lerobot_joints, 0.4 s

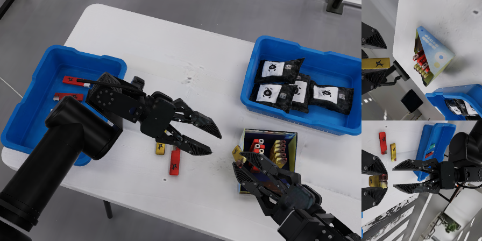R joints -25 -54 64 -124 -7 12 0, 387 35 203, 52 80 -30, 79 -30 54, 23. L joints -17 32 -14 -81 177 40 77, 421 112 178, 4 -88 -47, 76 -28 59, 36. Camera 126 82 874, 42 14 -90, 31 -95 0
{"right_j1.pos": -24.9, "right_j2.pos": -53.6, "right_j3.pos": 63.6, "right_j4.pos": -123.7, "right_j5.pos": -7.4, "right_j6.pos": 12.0, "right_j7.pos": 0.1, "right_grip.pos": 21, "left_j1.pos": -16.9, "left_j2.pos": 32.2, "left_j3.pos": -14.3, "left_j4.pos": -80.8, "left_j5.pos": 177.5, "left_j6.pos": 39.5, "left_j7.pos": 77.0, "left_grip.pos": 34}

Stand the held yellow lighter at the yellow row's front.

{"right_j1.pos": -14.6, "right_j2.pos": -51.3, "right_j3.pos": 54.5, "right_j4.pos": -133.4, "right_j5.pos": -30.2, "right_j6.pos": 33.0, "right_j7.pos": -21.4, "right_grip.pos": 11, "left_j1.pos": -8.2, "left_j2.pos": 37.2, "left_j3.pos": -10.5, "left_j4.pos": -99.9, "left_j5.pos": 150.2, "left_j6.pos": 38.5, "left_j7.pos": 69.0, "left_grip.pos": 34}
